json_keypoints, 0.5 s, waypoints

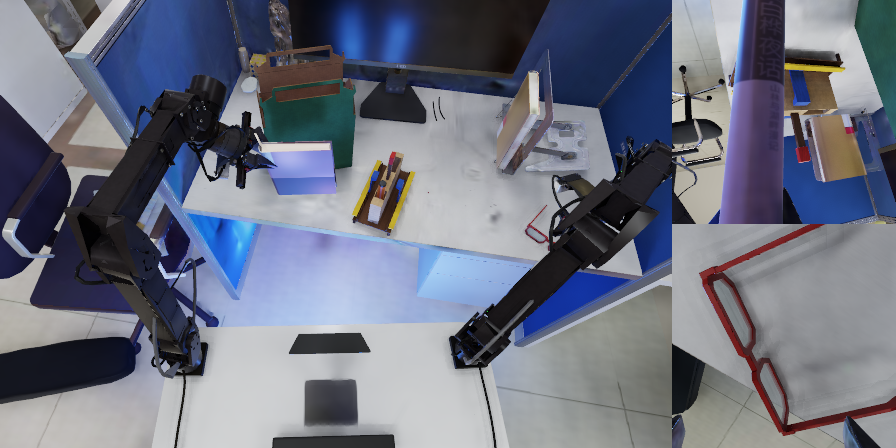R 258 -578 86, -2 15 -99, 33 -93 -15, 76. L 357 109 231, 11 -71 -69, 98 -3 19, 19. Camera -164 0 858, 50 -2 -86, -3 -100 1
{"right": {"points": [260.0, -595.7, 204.6, 242.1, -533.1, 93.0, 273.7, -622.5, 79.0]}, "left": {"points": [343.1, 194.1, 313.9, 376.0, 108.2, 234.3, 337.5, 109.3, 226.9]}}

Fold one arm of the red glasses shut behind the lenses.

{"right": {"points": [238.4, -642.8, 172.7, 245.1, -556.0, 76.6, 237.2, -648.1, 43.2]}, "left": {"points": [343.3, 194.1, 313.9, 366.6, 108.5, 232.4, 346.9, 109.0, 228.7]}}
